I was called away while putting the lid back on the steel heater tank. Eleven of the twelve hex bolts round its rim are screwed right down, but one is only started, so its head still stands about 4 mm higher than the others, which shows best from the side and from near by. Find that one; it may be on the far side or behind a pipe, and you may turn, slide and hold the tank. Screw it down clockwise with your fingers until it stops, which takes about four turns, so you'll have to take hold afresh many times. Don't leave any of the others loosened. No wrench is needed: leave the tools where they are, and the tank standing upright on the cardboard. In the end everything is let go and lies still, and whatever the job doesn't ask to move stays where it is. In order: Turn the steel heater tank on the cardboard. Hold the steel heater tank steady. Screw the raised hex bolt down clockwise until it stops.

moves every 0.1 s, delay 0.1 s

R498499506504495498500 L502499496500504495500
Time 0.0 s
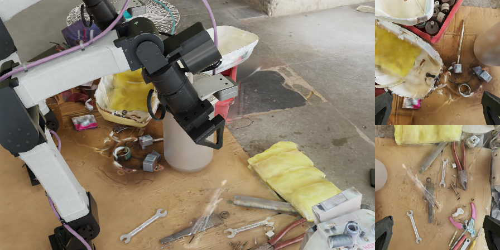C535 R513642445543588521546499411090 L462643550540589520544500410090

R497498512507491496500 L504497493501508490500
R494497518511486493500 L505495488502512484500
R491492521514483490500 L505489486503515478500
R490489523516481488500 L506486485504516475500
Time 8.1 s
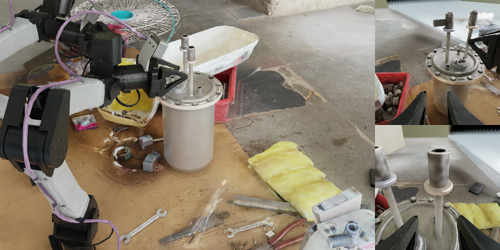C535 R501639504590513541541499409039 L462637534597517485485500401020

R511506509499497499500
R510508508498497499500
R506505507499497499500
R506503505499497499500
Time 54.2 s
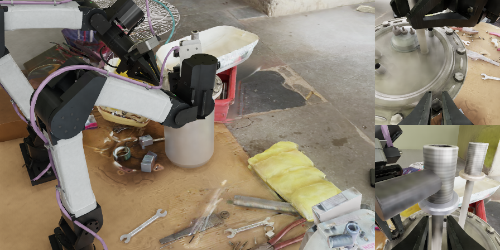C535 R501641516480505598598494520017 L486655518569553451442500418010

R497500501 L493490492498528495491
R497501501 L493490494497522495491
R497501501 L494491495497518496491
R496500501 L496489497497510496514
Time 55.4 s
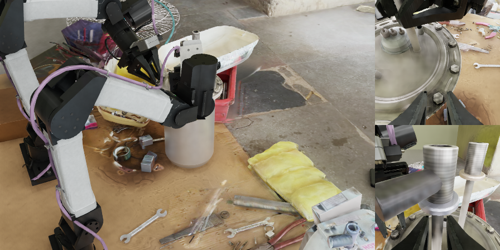C535 R501641516481505598598495519017 L485654519562556445433501426019

R496500502 L505488504496474497500
R496500502 L505488504497473496500
R497500501 L505487506497473496500
R497500501 L505487506498473495500
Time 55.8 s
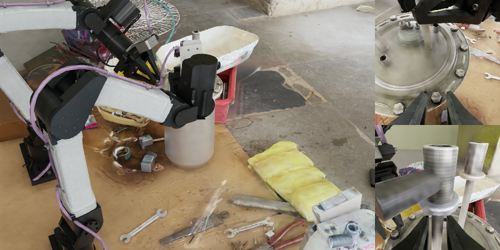C535 R501641516481505598598495519017 L485654519574556463454501411019

R496501502 L505487508498472495500
R497500502 L504488508498472496500
R497500502 L503488509497472495500
R497500502 L502489510498471495500
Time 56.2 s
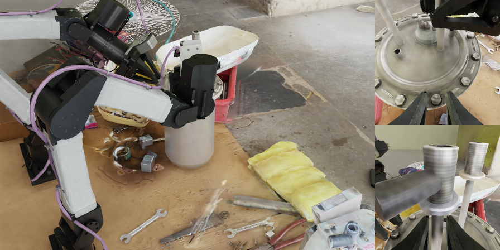C535 R501641516481505598598495519017 L485653518581555480475502403019

R497500502 L501490511498471495500
R496500502 L500490511498471496500
R497500502 L500490512498470496500
R497500502 L498492512498470497500
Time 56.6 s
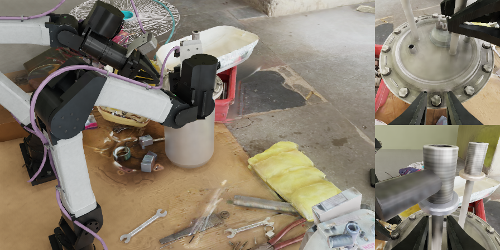C535 R501641516481505598598495519017 L485652518584554503503502400019

R497500502 L496493512498470498500
R496500502 L495493513499470498500
R497500502 L495493512499470498500
R497500501 L497489511499471497500
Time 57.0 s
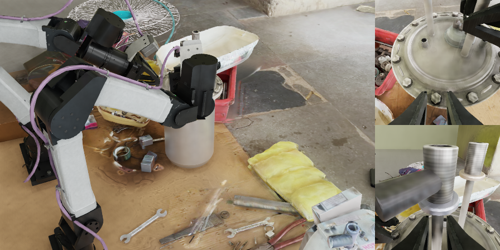C535 R501641516481505598598495519017 L485654518580555524527502404019

R497500502 L497486511499471495500
R497500502 L497487510499473495500
R497500502 L497491508500476496500
R496501502 L497495507500482497500
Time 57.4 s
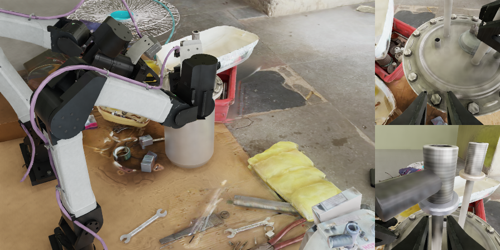C535 R501641516481505598598495519017 L485653518572554542549502413019

R497500502 L497497506500488498500
R497500501 L498499505499492498500
R497500502 L499497502499495498500
R497500502 L500500500
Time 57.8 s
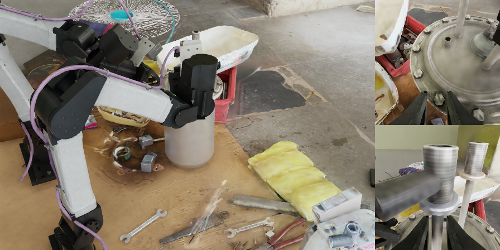C535 R501641516481505598598495519017 L485654519567553551559502420019

R496500502 L500502500
R497500502 L499502501
R497500502 L499502501
R497500502
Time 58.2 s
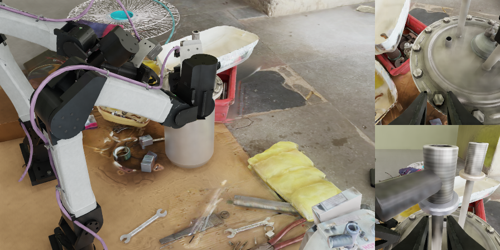C535 R501641516481505598598495519017 L485655519567553552561501421019

R497500502
R497500502
R497500502
R497500502
R497500502
R496500502
R497500502 L502499500500501500496
R497501502 L504499500
R497500502 L506498497499503500482
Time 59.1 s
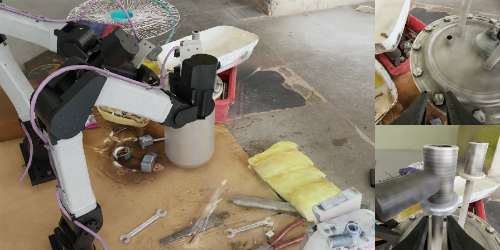C535 R501641516481505598598495519017 L485655519567553552561501421018

R497500502 L508497494497506499484
R497500502 L508497492498511500490
R496500502 L508497490498517500490
R496500502 L508496489499524499490
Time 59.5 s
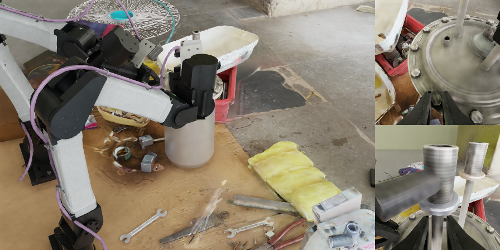C535 R501641516481505598598495519017 L485655519568553551560500420011

R496500502 L508496487500529499490
R496500502 L507495486500533498490
R496500502 L507494484500535498490
R496500502 L506493483500536497490
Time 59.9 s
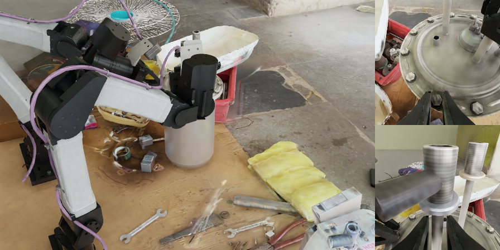C535 R502641516481505598598495519017 L486655519578553534540500409011

R496500502 L506492483501536497490
R496500502 L504493482500536498490
R496500502 L503494482500536498490
R495500502 L501493482500536498490
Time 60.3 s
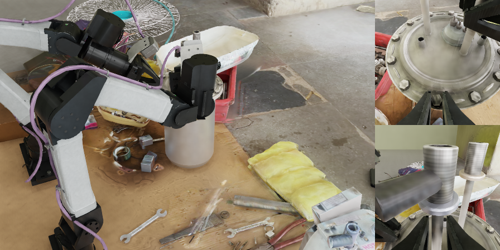C535 R502641516481505598598495519017 L486655519583554515518499402011

R495500502 L500493482500536498490
R495500502 L499492483500536497490
R495500502 L499491483500536497490
R495500502 L498490484500536497490
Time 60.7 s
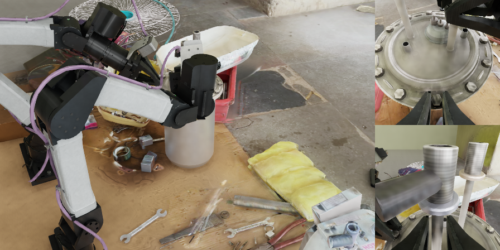C535 R502641516481505598598495519017 L486655519584553490488499401011

R495500502 L498490484500535496490
R495500502500497498490 L497489485500535495490
R495500502500497498490 L497489486500534494490
R495500502500497498490 L497488486499534494490
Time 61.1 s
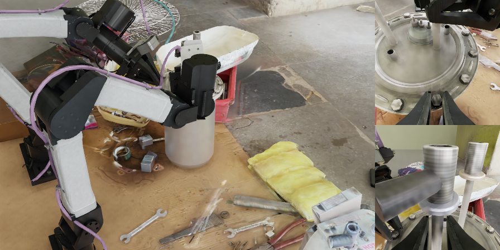C535 R502641516482505598598495519017 L486655519578554468462499407011

R495500502500497498490 L496488487499533493490
R495500502500497498490 L497488488499532493490
R495500502500497498490 L497487489498531493490
R495500502500497498490 L498488491497526494490
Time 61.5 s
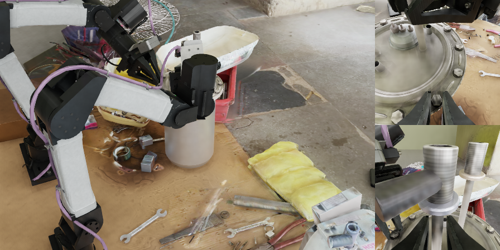C535 R502641516482505598598495519017 L486655518566554449439499421011

R495500502500497498490 L499488492496521495490
R495500502500497498490 L501487495497512494514
R495500502500497498490 L503486497498506494507
R495500502500497498490 L504487498499500495507
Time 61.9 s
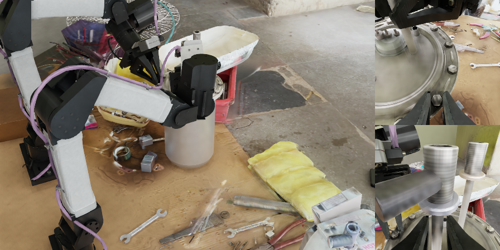C535 R502641516481505598598495519017 L486655519557555439427500432016

R496500502 L503488499499496498500
R496500502 L503487500498489499500
R496500502 L504485501498483498500
R496500502 L504484502498478496500
